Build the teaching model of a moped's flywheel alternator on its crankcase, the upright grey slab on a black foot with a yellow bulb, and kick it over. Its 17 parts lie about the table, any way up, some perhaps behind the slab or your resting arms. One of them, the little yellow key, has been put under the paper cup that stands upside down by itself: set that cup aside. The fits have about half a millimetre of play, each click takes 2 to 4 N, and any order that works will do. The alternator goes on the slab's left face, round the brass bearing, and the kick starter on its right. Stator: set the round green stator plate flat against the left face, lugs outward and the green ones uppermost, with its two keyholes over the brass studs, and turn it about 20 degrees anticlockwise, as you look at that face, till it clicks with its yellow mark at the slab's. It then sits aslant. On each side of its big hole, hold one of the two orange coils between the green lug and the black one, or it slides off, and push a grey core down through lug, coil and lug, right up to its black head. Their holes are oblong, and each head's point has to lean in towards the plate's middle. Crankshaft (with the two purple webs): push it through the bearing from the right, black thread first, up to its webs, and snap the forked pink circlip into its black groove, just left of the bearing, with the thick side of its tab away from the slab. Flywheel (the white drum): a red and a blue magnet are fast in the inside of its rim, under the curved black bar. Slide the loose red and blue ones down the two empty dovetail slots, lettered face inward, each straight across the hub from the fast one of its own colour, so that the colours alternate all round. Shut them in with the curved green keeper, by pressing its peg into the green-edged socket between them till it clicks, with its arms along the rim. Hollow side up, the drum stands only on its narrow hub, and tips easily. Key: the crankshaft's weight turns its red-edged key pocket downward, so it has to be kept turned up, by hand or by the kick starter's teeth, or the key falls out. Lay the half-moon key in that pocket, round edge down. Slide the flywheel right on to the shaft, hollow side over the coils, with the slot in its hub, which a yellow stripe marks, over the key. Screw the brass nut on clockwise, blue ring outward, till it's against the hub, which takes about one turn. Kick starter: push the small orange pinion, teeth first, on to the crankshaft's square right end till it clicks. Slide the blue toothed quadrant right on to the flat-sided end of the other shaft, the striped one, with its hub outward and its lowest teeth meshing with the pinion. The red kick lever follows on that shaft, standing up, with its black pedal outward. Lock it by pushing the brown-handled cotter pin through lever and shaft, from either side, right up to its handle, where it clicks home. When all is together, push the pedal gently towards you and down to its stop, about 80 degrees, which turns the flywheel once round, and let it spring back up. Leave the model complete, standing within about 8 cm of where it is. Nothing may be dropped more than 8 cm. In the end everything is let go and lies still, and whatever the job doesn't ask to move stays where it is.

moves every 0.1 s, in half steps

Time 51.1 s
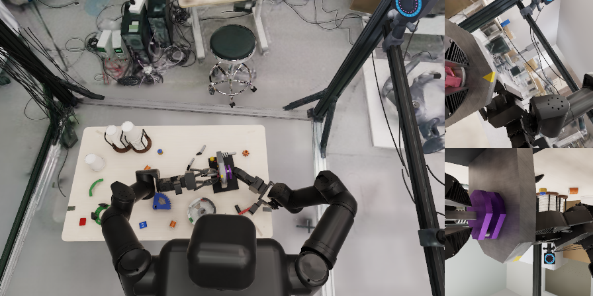C567 R510798349420500560500400500025e596722298 L493793342599500517514551415025e405741294

hold
hold
hold
hold
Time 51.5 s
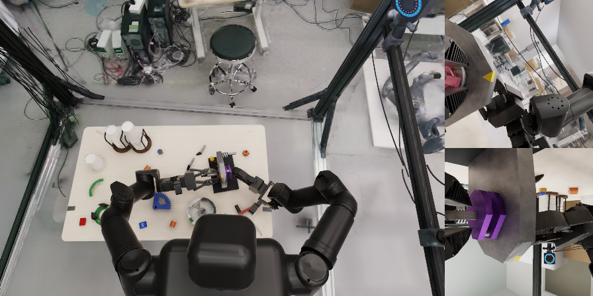C567 R510798349420500560500400500026e597722298 L493793341599500517514551415025e404741294

hold
R515502491 L484500497
R529500480 L468500494
R539500474496504502500 L446500491500502506500
R543498474492508506500 L437500489499502512500
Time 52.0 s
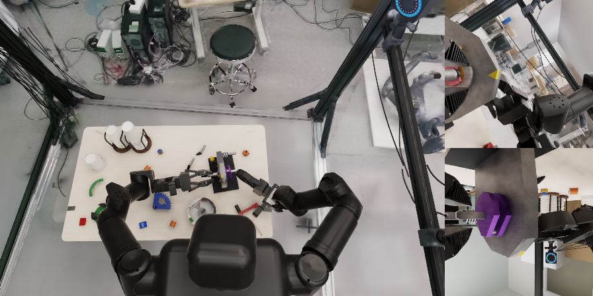C567 R516798346421500561501400501026e600721296 L485793340599503516512551415025e400738292

R539496482483514511520 L428490492501502522540
R535496488475518515520 L430484492500506530540
R518496493483512509515 L456480498499504520540
R516496499483514511506 L462480496499504520540
